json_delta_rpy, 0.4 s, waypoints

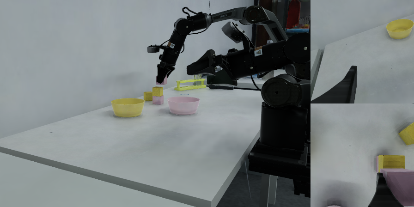R 480 -65 104, 38 5 -92, 14 -99 1, 32. L 180 290 171, 96 -4 -28, -13 -94 -30, 100. Camera -63 967 245, 47 -86 -20, -88 -48 0

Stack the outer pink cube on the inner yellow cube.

{"right": {"position": {"x": 4.1, "y": -5.2, "z": 6.2}, "rotation": {"roll": -0.1, "pitch": -0.9, "yaw": 0.1}, "grip": 0.00}, "left": {"position": {"x": 0.0, "y": -0.1, "z": 0.1}}}
